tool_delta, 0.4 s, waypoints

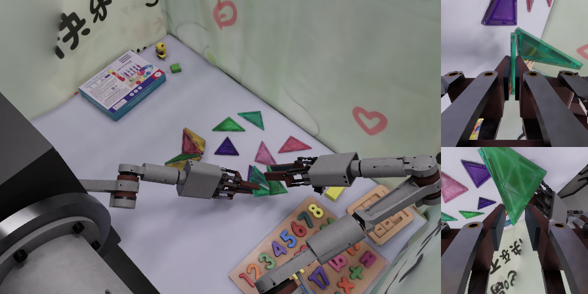R 120 762 417, -78 57 27, -54 -37 -76, 25. L 74 838 413, 88 47 8, 39 -81 45, 5. Camera 892, -1 84 54, 100 1 0

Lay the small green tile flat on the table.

R505469496506535491483 L500500500500500500495
